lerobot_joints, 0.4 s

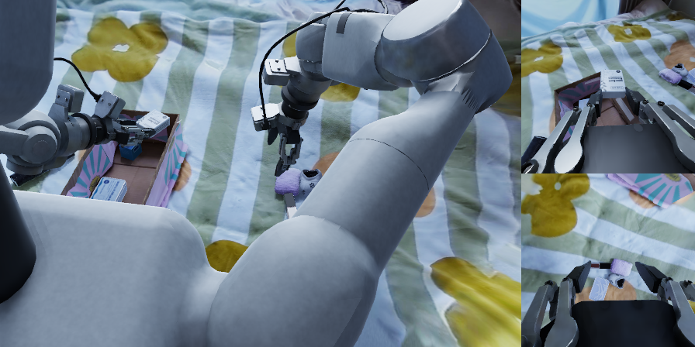R joints 39 64 -105 64 45 2 -54, 581 -148 170, 1 23 -97, 94 32 9, 82. L joints -21 -43 92 -94 -96 -5 -18, 628 138 168, 71 -36 -60, -42 -90 4, 40. Camera -184 -224 1006, 65 9 -75, 14 -99 1
{"right_j1.pos": 38.8, "right_j2.pos": 63.8, "right_j3.pos": -105.4, "right_j4.pos": 64.3, "right_j5.pos": 44.5, "right_j6.pos": 1.7, "right_j7.pos": -54.1, "right_grip.pos": 81, "left_j1.pos": -20.8, "left_j2.pos": -42.8, "left_j3.pos": 92.0, "left_j4.pos": -93.5, "left_j5.pos": -96.2, "left_j6.pos": -5.5, "left_j7.pos": -18.1, "left_grip.pos": 40}

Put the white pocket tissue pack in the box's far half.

{"right_j1.pos": 38.3, "right_j2.pos": 59.2, "right_j3.pos": -108.2, "right_j4.pos": 66.5, "right_j5.pos": 42.6, "right_j6.pos": -1.7, "right_j7.pos": -48.9, "right_grip.pos": 82, "left_j1.pos": -13.7, "left_j2.pos": -45.0, "left_j3.pos": 88.2, "left_j4.pos": -87.5, "left_j5.pos": -97.8, "left_j6.pos": -8.6, "left_j7.pos": -21.3, "left_grip.pos": 27}
